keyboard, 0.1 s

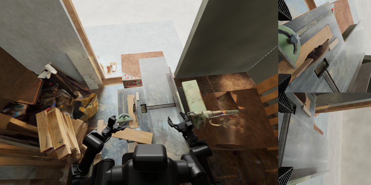R 282 989 347, -35 26 90, 93 1 36, 105. L -168 1053 321, 38 61 70, 87 1 -49, 105. Camera 1181, -1 87 49, 100 1 0

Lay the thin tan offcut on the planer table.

R> d5 r6 w3 q1 L> d5 f1 w4 e4
